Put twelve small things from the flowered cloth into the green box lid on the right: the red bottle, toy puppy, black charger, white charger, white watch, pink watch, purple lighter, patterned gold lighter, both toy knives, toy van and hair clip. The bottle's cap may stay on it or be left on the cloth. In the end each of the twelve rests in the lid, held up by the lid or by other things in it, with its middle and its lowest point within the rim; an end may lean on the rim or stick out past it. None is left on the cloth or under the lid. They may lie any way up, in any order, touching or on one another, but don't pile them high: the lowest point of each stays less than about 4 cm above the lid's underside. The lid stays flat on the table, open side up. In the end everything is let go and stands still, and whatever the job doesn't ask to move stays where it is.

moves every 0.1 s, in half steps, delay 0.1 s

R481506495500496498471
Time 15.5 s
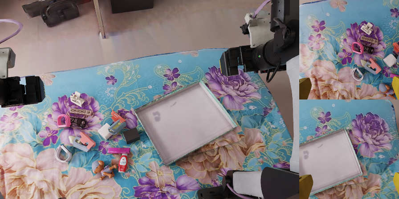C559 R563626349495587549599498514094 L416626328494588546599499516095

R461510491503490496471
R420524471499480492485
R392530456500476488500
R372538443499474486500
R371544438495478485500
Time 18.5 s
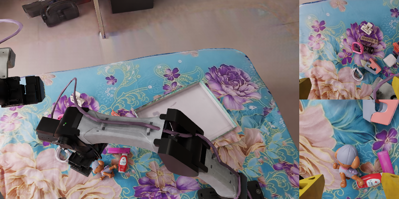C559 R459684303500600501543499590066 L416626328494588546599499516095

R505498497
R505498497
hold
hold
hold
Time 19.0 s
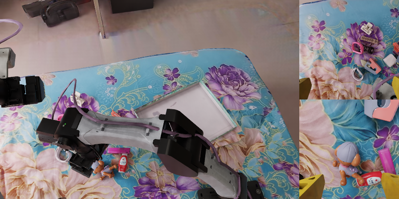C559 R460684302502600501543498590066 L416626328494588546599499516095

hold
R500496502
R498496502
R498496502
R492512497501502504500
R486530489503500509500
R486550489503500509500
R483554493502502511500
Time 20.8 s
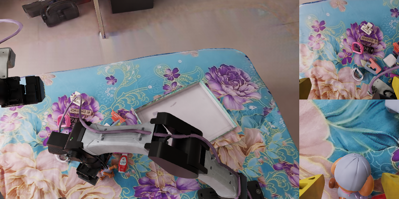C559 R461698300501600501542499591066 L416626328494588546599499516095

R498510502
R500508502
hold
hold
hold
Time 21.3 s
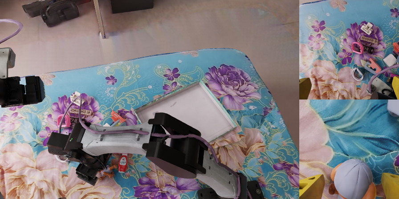C559 R460700300501600501543499590066 L416626328494588546599499516095

hold
R502498500500500500494
R500498500500500500494
R500498500500500500489
R500498500500498500489
R500498500500500500489
R500498500500500500489
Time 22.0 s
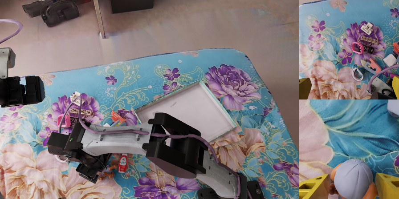C559 R460700300501600501543499590051 L416626328494588546599499516095

R506476499501500496489
R511454498499500494489
R524418504499502496489
R531390510500502500494
R568392528500508502494
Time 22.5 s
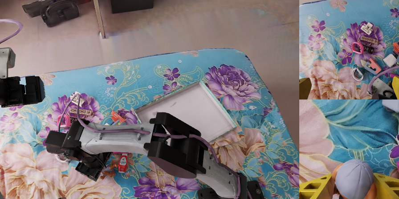C559 R462696300505600500543498590043 L416626328494588546599499516095

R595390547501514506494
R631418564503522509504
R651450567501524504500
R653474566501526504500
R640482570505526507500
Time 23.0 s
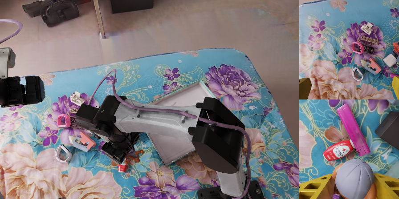C559 R486683310506600498556498583042 L416626328494588546599499516095

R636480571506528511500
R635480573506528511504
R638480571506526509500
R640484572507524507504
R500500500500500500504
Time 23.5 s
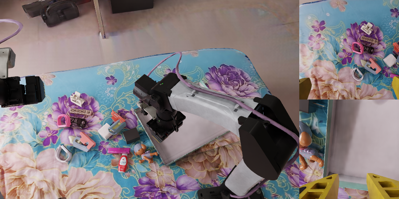C559 R517682324504600497576499565031 L416626328494588546599499516095

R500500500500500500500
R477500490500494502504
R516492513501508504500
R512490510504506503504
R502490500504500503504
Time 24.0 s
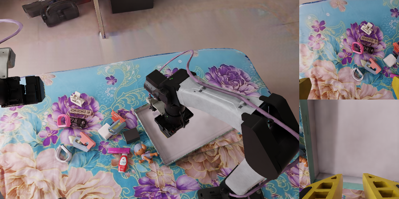C559 R520683326505600495579499562022 L416626328494588546599499516095

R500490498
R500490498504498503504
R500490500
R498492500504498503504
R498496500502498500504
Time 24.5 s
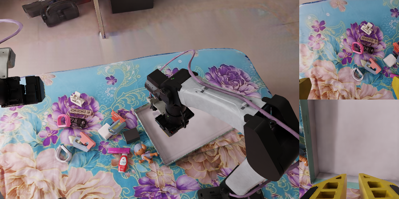C559 R520683326504600496579499562013 L416626328494588546599499516095

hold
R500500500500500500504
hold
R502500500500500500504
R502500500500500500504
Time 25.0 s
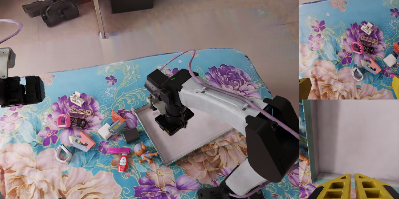C559 R520682326503600497578499562003 L416626328494588546599499516095

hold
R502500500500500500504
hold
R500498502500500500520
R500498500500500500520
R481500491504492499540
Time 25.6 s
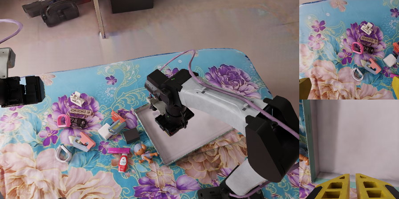C559 R520682326503600497578499562012 L416626328494588546599499516095

R463500481509484497539
R423504462519462493526
R393506450528446489507
R385508451533442486500
R387510464533448484500
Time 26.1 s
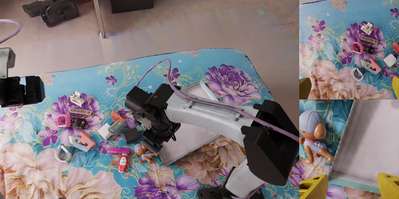C559 R509683316507600506559491580057 L416626328494588546599499516095

R414508483529468487500
R434506494522480490500
R464502506516494493500
R482502511511500496500
R494502511507504497500
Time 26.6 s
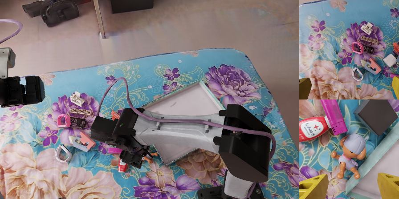C559 R495684311510597521538477590057 L416626328494588546599499516095

R495504507505504497500
R495504505
R495504505
R495504503
R496502501
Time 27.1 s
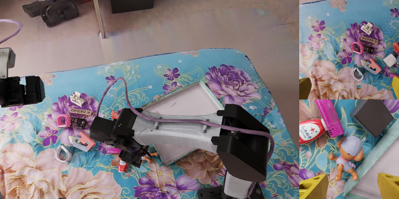C559 R494684312511597523539475589057 L416626328494588546599499516095

hold
hold
hold
hold
hold
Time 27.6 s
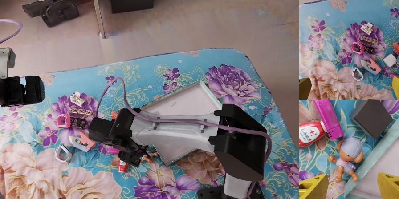C559 R494684312511597523539474588057 L416626328494588546599499516095

hold
R492516513500504502500
R483532527501508504500
R485550530501512506500
R488558530503514507500
R496554522503510507500
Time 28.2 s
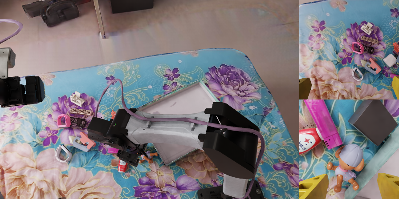C559 R493689314513597523541474587057 L416626328494588546599499516095

R505554515501506504500
R507546507500504502500
R506540501500504500500
R504528499
R504520499
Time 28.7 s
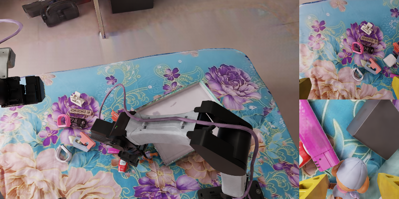C559 R493696316513597522544474586057 L416626328494588546599499516095

R506512501
R506512501
R506512501
R508510501
R506508501
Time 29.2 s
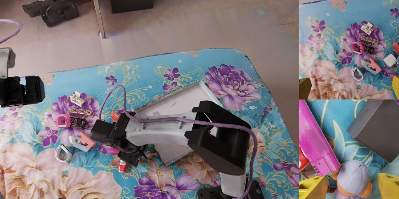C559 R493698316513597522545474585057 L416626328494588546599499516095

R504506501
hold
hold
hold
hold
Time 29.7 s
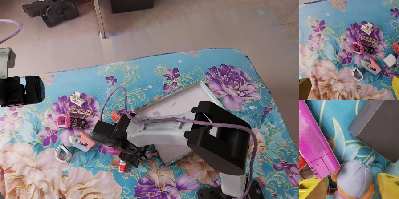C559 R494699316513597522545474585057 L416626328494588546599499516095

hold
R500498500498500500494
R500498500498502500494
R500498500498500500489
R500498500498498500489
R505476497498498498489
R509452494497498495489
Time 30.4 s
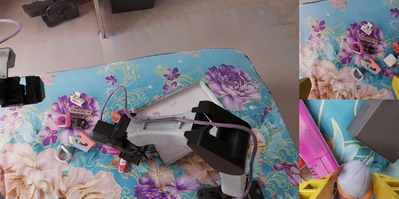C559 R494699316513597522545474585043 L416626328494588546599499516095

R515418497496500497489
R516390503498500500494
R553390522497506508494
R591406538494510511494
R635440554490516512504
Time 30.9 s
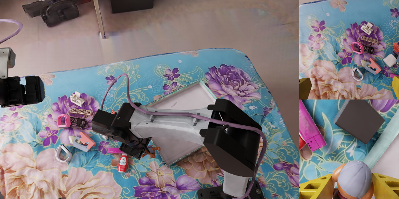C559 R497686319513597521549475584043 L416626328494588546599499516095

R655470556486518512500
R655488554481516513500
R647492555481514517500
R640490555482512519500
R637490555482508521500
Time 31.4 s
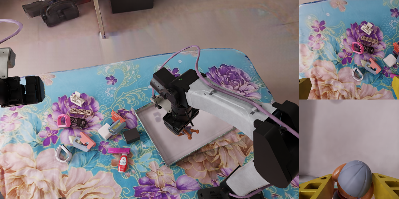C559 R531681333511599510569485571043 L416626328494588546599499516095

R617492549487500518500
R597494546491494517500
R550504537498486514500
R515514529502484513500
R493534519504484511500
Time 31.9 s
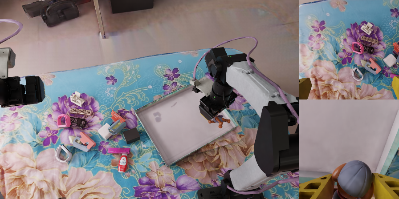C559 R556682343506600501578495563043 L416626328494588546599499516095

R485552516506488509500
R487562506503492507500
R487558506503494507500
R486544508503494507500
R487534504503494507500
